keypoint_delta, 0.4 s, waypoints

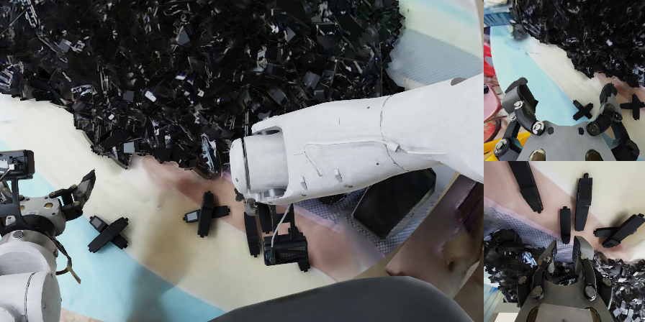R 38 932 183, 0 100 -1, -99 0 -14, 30. L -297 826 197, -9 59 80, 99 0 11, 120. Camera 968, 0 97 26, 100 0 0

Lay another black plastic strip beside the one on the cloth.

R556503437505500511496499493
